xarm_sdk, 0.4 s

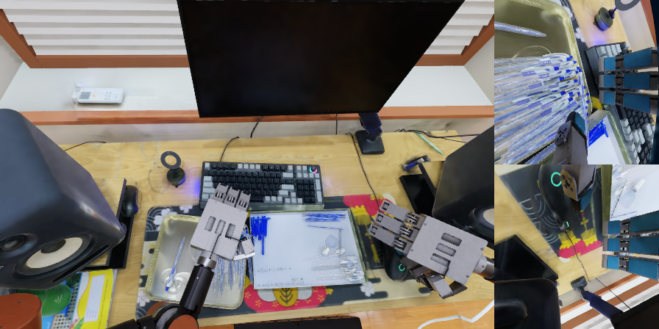R 422 -169 85, 41 -22 -88, -83 -50 -26, 41, tips -99 -61 139, -103 -117 138, -76 -133 134, -50 -148 131. L 481 243 37, 11 7 -99, 98 17 12, 44, tips -100 63 137, -103 121 138, -75 135 136, -46 147 129. Camera 303 252 722, 49 -6 -87, -4 -100 5
right.set_servo_cartesian([421.9, -169.2, 84.5, -163.7, -23.0, -65.4])
right.set_gripper_position(248)
right.move_thumb(-99.2, -61.1, 138.9)
right.move_index(-102.8, -116.5, 138.0)
right.move_middle(-76.4, -132.6, 134.5)
right.move_ring(-50.1, -148.4, 131.2)
left.set_servo_cartesian([481.4, 243.2, 37.4, 173.1, -2.7, 100.4])
left.set_gripper_position(257)
left.move_thumb(-100.3, 63.3, 137.0)
left.move_index(-102.5, 120.7, 137.7)
left.move_middle(-75.2, 135.4, 135.6)
left.move_ring(-46.3, 146.7, 129.5)

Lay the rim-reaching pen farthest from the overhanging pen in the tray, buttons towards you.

right.set_servo_cartesian([421.9, -169.2, 84.3, -163.6, -23.0, -65.4])
right.set_gripper_position(256)
right.move_thumb(-99.1, -61.3, 138.7)
right.move_index(-102.5, -116.2, 137.8)
right.move_middle(-76.4, -132.5, 134.4)
left.set_servo_cartesian([485.8, 243.3, 36.2, 173.1, -2.7, 100.5])
left.set_gripper_position(239)
left.move_thumb(-100.0, 65.0, 136.0)
left.move_index(-99.0, 115.2, 135.2)
left.move_middle(-72.5, 130.7, 133.4)
left.move_ring(-43.5, 141.5, 126.5)
